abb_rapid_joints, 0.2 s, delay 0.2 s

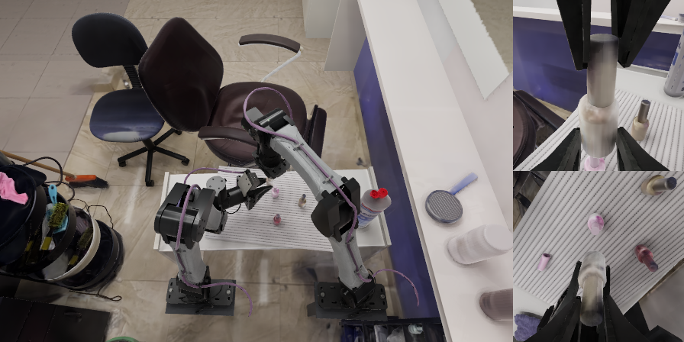R joints 37 126 129 -94 0 89, 330 19 195, -1 -2 -100, -78 -62 2, 15. L joints -11 108 23 74 52 7, 325 30 129, 44 -89 -11, -89 -45 3, 25. Camera -82 35 974, 47 3 -88, 3 -100 -2
T_ROB_R: MoveAbsJ [37.4,126.0,129.3,-94.2,0.4,88.5], vmax, fine, tool0;
T_ROB_R: g_MoveTo 15.4;
T_ROB_L: MoveAbsJ [-10.9,108.1,23.0,74.5,52.0,6.6], vmax, fine, tool0;
T_ROB_L: g_MoveTo 24.9;

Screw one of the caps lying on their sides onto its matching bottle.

T_ROB_R: MoveAbsJ [37.4,125.9,129.3,-94.5,0.4,96.1], vmax, fine, tool0;
T_ROB_R: g_MoveTo 0.0;
T_ROB_L: MoveAbsJ [-10.9,108.2,23.2,74.7,52.9,6.4], vmax, fine, tool0;
T_ROB_L: g_MoveTo 0.0;
